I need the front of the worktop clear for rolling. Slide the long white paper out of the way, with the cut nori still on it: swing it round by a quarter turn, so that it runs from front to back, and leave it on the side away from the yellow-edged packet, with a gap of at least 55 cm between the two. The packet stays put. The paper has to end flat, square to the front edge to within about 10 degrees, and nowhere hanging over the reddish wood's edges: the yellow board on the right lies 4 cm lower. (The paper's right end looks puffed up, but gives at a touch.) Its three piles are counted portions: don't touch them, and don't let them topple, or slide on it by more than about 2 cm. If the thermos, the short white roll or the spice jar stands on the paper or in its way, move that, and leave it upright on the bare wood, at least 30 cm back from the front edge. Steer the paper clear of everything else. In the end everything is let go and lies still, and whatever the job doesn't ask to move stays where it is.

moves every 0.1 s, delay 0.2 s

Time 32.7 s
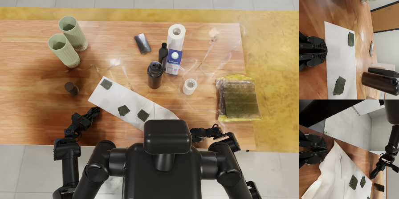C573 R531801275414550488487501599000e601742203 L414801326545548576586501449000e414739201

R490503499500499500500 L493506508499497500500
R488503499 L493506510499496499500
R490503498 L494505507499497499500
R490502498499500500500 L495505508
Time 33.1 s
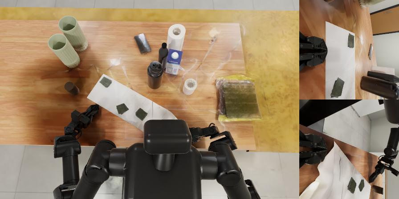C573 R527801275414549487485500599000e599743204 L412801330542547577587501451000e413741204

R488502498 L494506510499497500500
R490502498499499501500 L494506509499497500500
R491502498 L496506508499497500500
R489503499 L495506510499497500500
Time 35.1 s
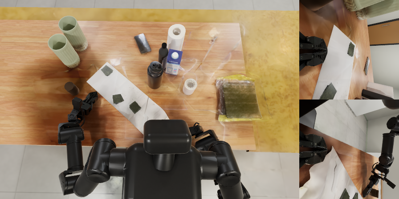C573 R505801276412545486485500599000e590750207 L408801353532544584593501464000e413749219

R493505499499500500500 L500506508499498499500
R491504501 L500506511499497499500
R493504500 L500506509
R492504501499501499500 L501507509
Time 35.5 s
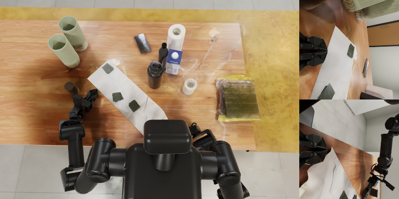C573 R501801277411543487485500599000e589751208 L408801357530544585594501466000e413751222

R490504501e502501505 L501507511499498500500
R492504501499501500500e505501505 L501507508
R494504500 L502507508
R492504501499501500500 L501507509498498499500
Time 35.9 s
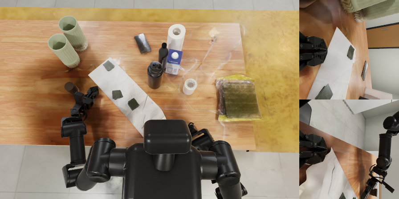C573 R496801278410543488486500599000e588752209 L408801362528543586595501468000e414752226

R492504501 L501507508
R493504501 L501507507499498499500
R494504501e504501505 L501507507
R494505501499501499500e505501506 L502509507499498500500
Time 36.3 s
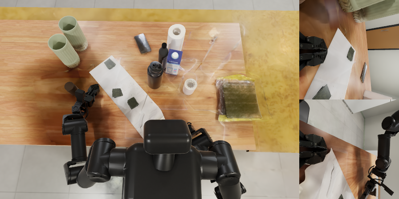C573 R493801278410542488487500599000e587753211 L408802366527543586595501470000e415753229

R496505500 L502509506
R496504500499501499500 L502509504
R496504500 L501509503
R496504500 L501510503498499499500
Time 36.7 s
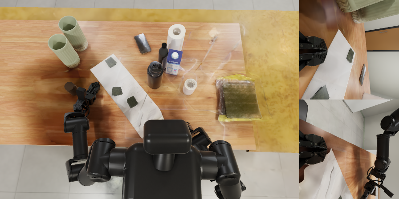C573 R490801279410541489488500599000e588753212 L409801370525542587596501472000e416754232

R497505500e504501505 L501509503
R497505501500501500500e506500506 L502509502
R499505500 L502509501498498500500
R500505499 L501508499
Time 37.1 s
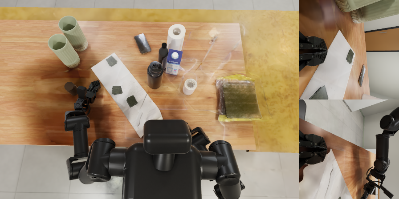C573 R488801280409541490489500599000e587754213 L409802372525541588596501472000e416755234

R500505499 L502508499
R499505500 L502508500
R498505500 L502508501
R498505500 L501508501
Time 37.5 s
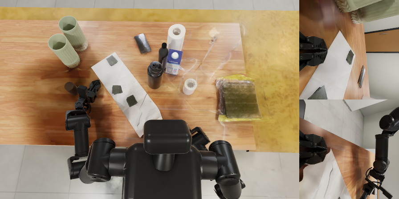C573 R487801280409540490489500599000e588754214 L409802373523541588596502474000e416755235

R499505500e505500505 L501508501
R499505500e505500505 L501508501
R501505500 L501508500
R500505500499501499500 L501508500498499499500
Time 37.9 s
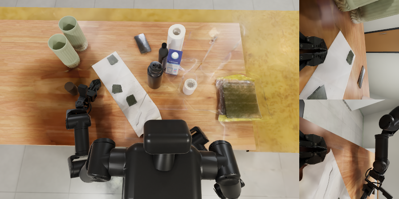C573 R485801281409540490489500599000e588754215 L410802375523541588596501474000e417756236

R499505500 L501508500
R498506500 L501508501
R499506500 L501509501
R501506499e504500504 L501509499
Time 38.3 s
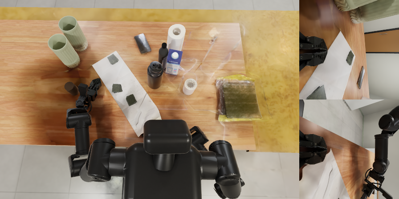C573 R484801281409540491490500599000e588755216 L410802376523541588597501474000e417756237

R502506499e505499503 L500509497
R503506499 L500509497
R503506499 L500509497
R503505499 L501508496
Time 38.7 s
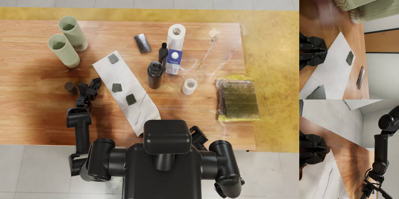C573 R483801281409540491490500600000e588755217 L410802377523541588597501474000e417756238

R503505499 L501508496
R503505499 L501508496
R503505499 L501508496
R503505499 L501509496
R503505499 L501509496
R503505499 L501509496
R503505499 L501509496
R503495499 L501502496
R503484499 L501495497
R505480507495505504500 L502486491
R508482514490509508500 L503477488500500499500
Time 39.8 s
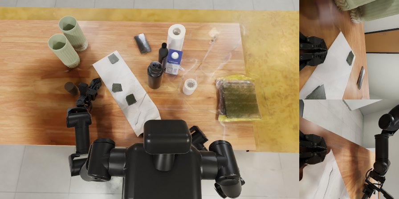C573 R484800281409541491490501600000e588755216 L411802376523542588597500474000e417756237

R512491522485513509500 L507478476501500497540
R513493527483515510500 L510482466502501496540
R514496531482516511500e494501498 L508488458501502495540
R513495532482516511500e496502501 L504487457500502496540
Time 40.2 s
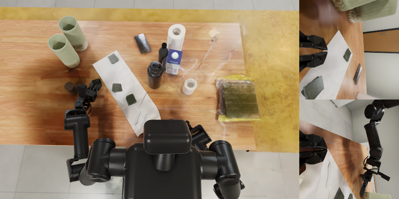C573 R487793288404529498503516599000e587754214 L413794370525541588596498474015e417754230

R514497542482515507500 L498486457499502497540
R513495552481515505500 L496486457499502498540
R512493562488512497500 L490486457498502500535
R511494566494507490500e506511551 L489485458497502501522
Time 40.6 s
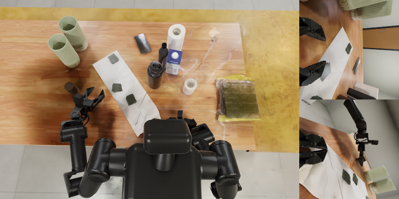C573 R493792302402517514520543588000e584756216 L415788353530540587595492470066e418750215

R509493564504502483500e517507563 L486484459496502502512
R509498557510497477500 L486484459495502503500
R507498546513494477500 L484483460494503504500
R506499541515494478500 L484482461494503505500
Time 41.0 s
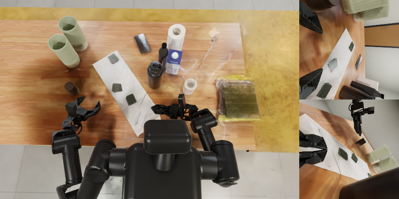C573 R498793325409535521536545582000e585759234 L410782337533544584594492467095e417743203

R505502533515495479500 L485482464494502506500
R505502527514495481500 L487483466494502505500
R504503520511495485500 L490485472494502505500
R504503517509496487500 L491486477495502505500
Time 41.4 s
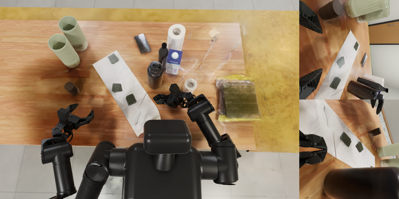C573 R501795340422559523540517590000e590758252 L405775323533552578593495464095e415733194

R503509511505498491500 L496489484497502503500
R501512506503499496500 L496492488497501502500
R502510501 L498496493
R502505499 L499498498
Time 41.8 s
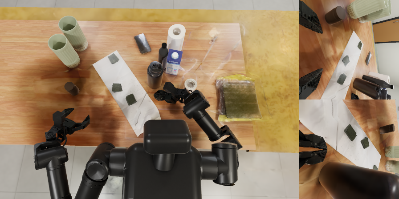C573 R502797346431568527538501593000e592755260 L402770314532559574592498462095e415727189

hold
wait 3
R500504500
R500509501
R500512500501500500500
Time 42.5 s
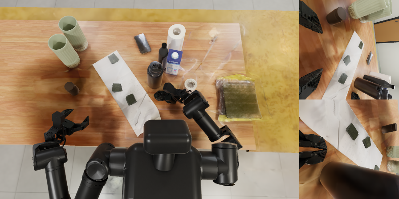C573 R503799346432568527537501593000e592755260 L401770313532560573592498461095e414726188

R499511500
R499507499
R501507498
R502507497
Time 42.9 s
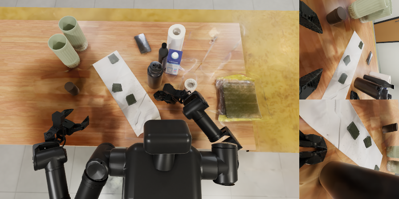C573 R502801347431567528537499593000e592755259 L401770313532560573592498461095e414726188

R502507498
R501506497
R500506495
R497506493
R495506492
R492506489
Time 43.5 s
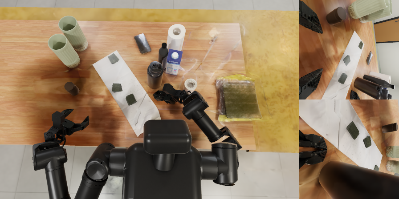C573 R502801347431567529537498593000e591756259 L401770313532560573592498461095e414726188

R491508487498499500500
R490507484498496501500
R490507482498495501500
R495509486498497501500
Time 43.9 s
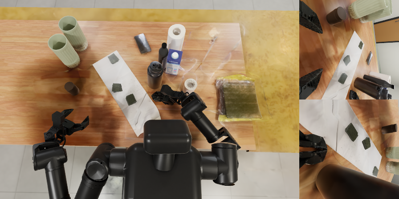C573 R499801345431566528536498593000e590756259 L401770313532560573592498461095e414726188

R495509486498497501500
R494508484498496501500
R495508486498496500500
R495508486498496500500
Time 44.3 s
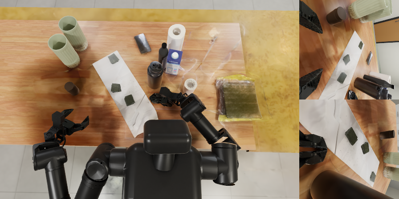C573 R495801342428564525532498595000e590756258 L401770313532560573592498461095e414726188

R493508484498496500500
R495507487498497500500
R494507486498497501500
R492507485499496501500
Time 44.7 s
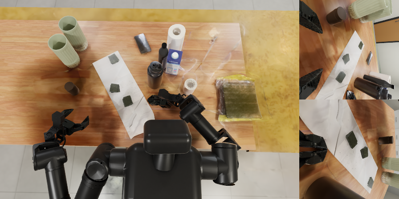C573 R492801338425563522527498596000e590756257 L401770313532560573592498461095e414726188

R495507487498497500500
R495508487498497500500
R492508486498496501500
R494508487498496501500
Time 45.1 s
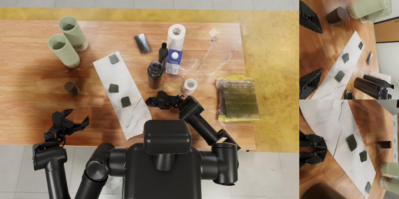C573 R489801335423561519523498597000e590757257 L401770313532560573592498461095e414726188

R494508487498497500500
R492508486498497500500
R493508488498497500500
R494508488498497500500
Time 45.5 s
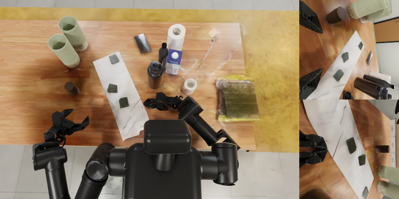C573 R486801332421559516519498598000e590757257 L401770313532560573592498461095e414726188

R492508487498497501500
R494508488498497500500
R493508488498498500500
R491508487498497500500
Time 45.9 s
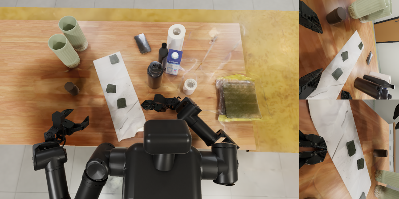C573 R482801330419558513515498599000e589757257 L401770313532560573592498461095e414726188

R493508489
R494507489498498500500
R492507488499498501500
R493507489
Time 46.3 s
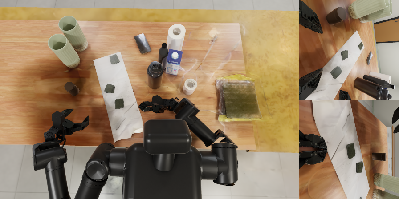C573 R478801327418556510512499599000e588758257 L401770313532560573592498461095e414726188

R493506490498498500500
R491506489498497501500
R493507491
R492507491
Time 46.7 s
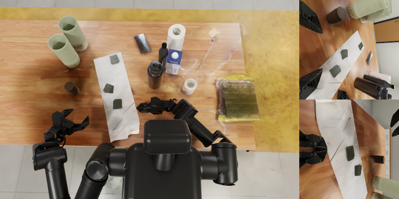C573 R475801324416554508509499600000e586758256 L401770313532560573592498461095e414726188

R490506490499499500500
R492506490
R493507491498498501500
R491507491
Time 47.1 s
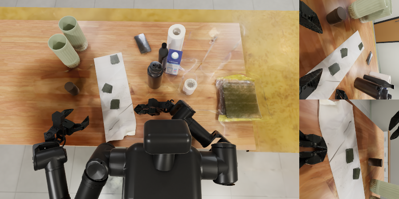C573 R471801322415553507507499600000e584759256 L401770313532560573592498461095e414726188

R493507492
R492507492499499500500e500499504
R490506491499499501500e500499504
R494506493
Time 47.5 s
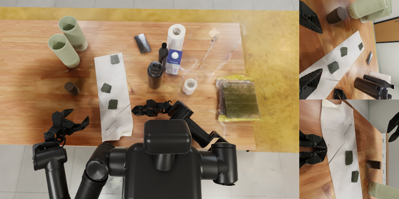C573 R467801320414550505505499600000e583759256 L401770313532560573592498461095e414726188

R493506493499499500500
R490506492
R492506493499499500500
R493506493
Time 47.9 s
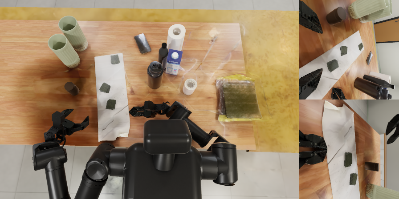C573 R463801318413549504504499600000e582759257 L401770313532560573592498461095e414726188

R492507494499499501500
R492506494e499499505
R493506494e500498506
R494507495499500499500
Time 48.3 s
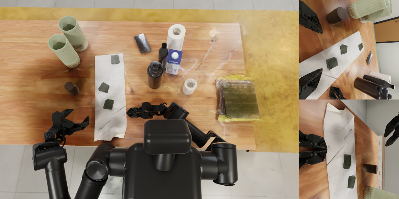C573 R458801316411546503503499600000e580760257 L401770313532560573592498461095e414726188

R494506495499500500500
R495508495
R496508495
R496507495499500500500e501498506
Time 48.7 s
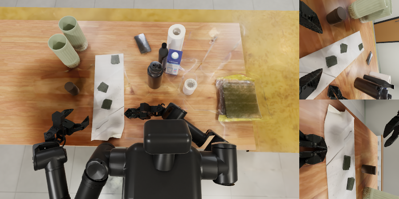C573 R455801315411545503503499600000e579759259 L401770313532560573592498461095e414726188

R496507495e502498507
R499508496
R499508497
R498508497499500499500
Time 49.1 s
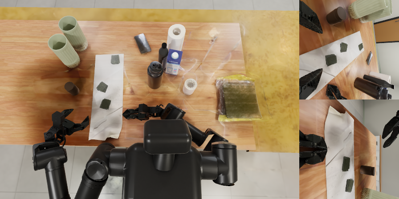C573 R453801314410544503503499600000e579759260 L401770313532560573592498461095e414726188

R499508497
R500508497
R500508497e503497507
R499508497499500499500e503497508
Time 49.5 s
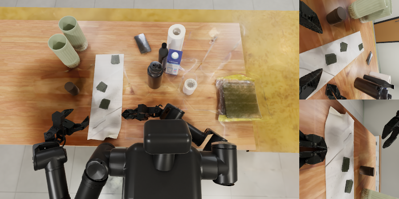C573 R451801314410543503503499600000e578759261 L401770313532560573592498461095e414726188

R500508498
R500508498
R499508497
R500508497
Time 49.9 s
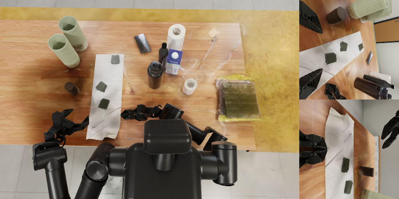C573 R450801313409542503503499600000e578759263 L401770313532560573592498461095e414726188

R500508497499500499500
R500508497e502498506
R499508497e502497508
R501508498
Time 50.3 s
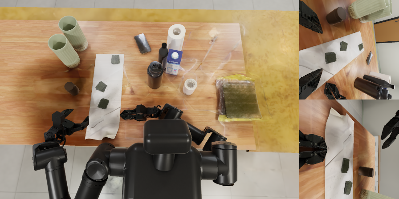C573 R449801313409542503503499600000e578759263 L401770313532560573592498461095e414726188

R503508499
R503508499
R503509499
R503509499
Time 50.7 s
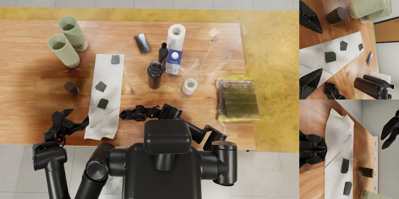C573 R448801313409542503503499600000e578758265 L401770313532560573592498461095e414726188

R503508499
R504508499
R504508499
R504508499
R504508499
R504508499
R504508499
R504508499
R503500499 L505499506499504502460
R503492499 L511497511498507504460
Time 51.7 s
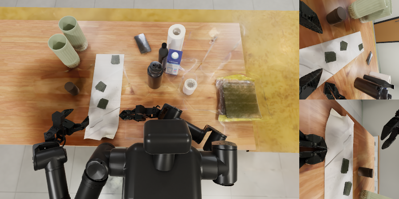C573 R448801313409542503502499600000e578758265 L401770313532560573592498461095e414725189

R511483499 L519497519496512507460
R517475501500501500500 L523497524495515508460
R532476501500503499540 L531500535494520511460
R542478500500505499540 L536506542493523513460
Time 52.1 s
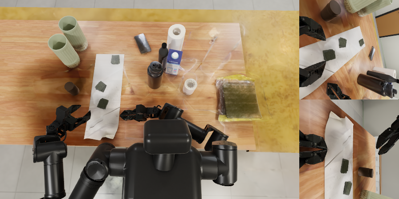C573 R450798312410544503503500600000e581757264 L406769318536565567587503451057e405723195

R548482499500505498540 L540514547496519512460
R548483498499505498540 L539521548498513510474
R548482499499505498540 L539526541501504505488
R548483499500505497540 L534525538505496503500
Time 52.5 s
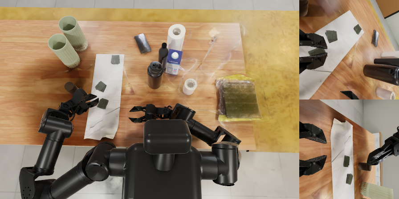C573 R466789311411545508509500600041e595754259 L421773335539576552570512430006e387718218

R549483499500505497534 L531526529506489499500
R548482498500505498522e534481476 L528522525507485497500
R549483499500505497511e532479474 L527519519508481495500
R548484497499505497500 L528516516510479494500
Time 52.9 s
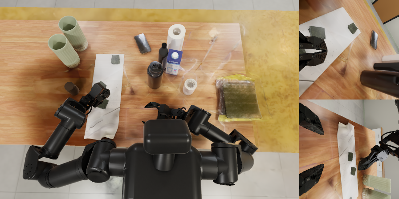C573 R485781310413548514516501599087e609747252 L433783349531573561576520438000e386723232

R545485498499504497500 L528514512510477492500
R543486498499504497500 L527513509509477492500
R535489498500504498500 L525511507509477492500
R529492498500503498500 L525508506510476492500e564537486
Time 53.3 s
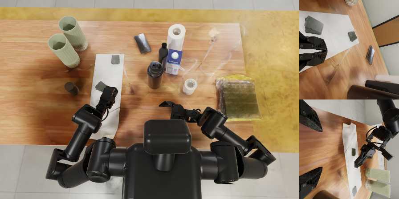C573 R503774309416551518522501598094e621737243 L441789355513561578593520469000e401743230

R520496497 L523509502509476492500e566531487
R514497499 L525509501508476491500
R507498498 L522508499507477492500
R503499498 L523506498507479493500
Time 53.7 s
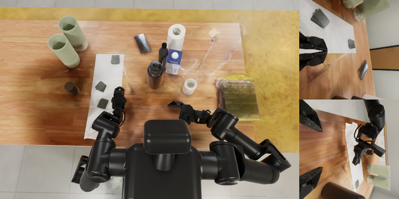C573 R513771309417552521526501597094e628728238 L448792357488549586599512506000e425756224

L518507498506484494500e524506505
L516511498504487495500e511504509
L508513500502493498500
L508516501
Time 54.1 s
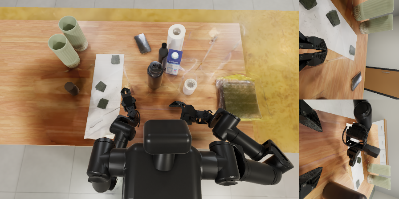C573 R514771309418553521526501597094e629726237 L454794356468544584594502535000e441761222

L502510501e491500505
L501504500e491500505
L501498502
hold
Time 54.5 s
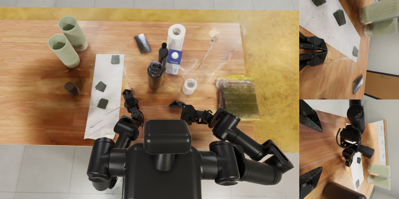C573 R514771308418553521525501597094e629726237 L455799356465543583592500538000e441761224

hold
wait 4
L500504500
L499509501
L500511501e485500509
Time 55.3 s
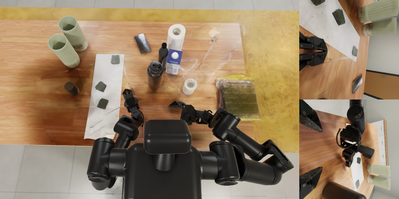C573 R514771308418552521525501597094e629726237 L456799356466543583592500538000e440761225

L500509501e481499511
L500507502
L501509500
L501509498
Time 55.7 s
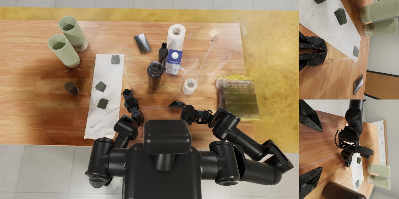C573 R514771308418552521525501597094e629726237 L455801357465542584592499539000e436761228

L501508497e493499503
L500508496497501500500e489498504
L498508496497501501500
L496507496
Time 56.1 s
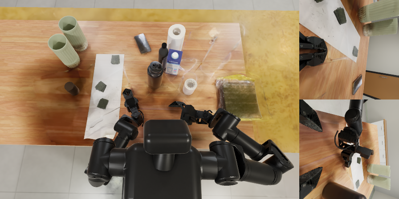C573 R514771308418552521525501597094e629726237 L455801358465542584592499539000e435761229

L493507496
L490508496e486496501
L487508496e485496500
L487508497
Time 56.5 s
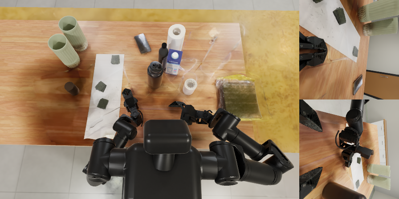C573 R514771308418552521525501597094e629726237 L454801358466542584592499538000e432761230

L487508497498498500500
L488508497498498500500
L489507497498498500500
L490509497498498500500
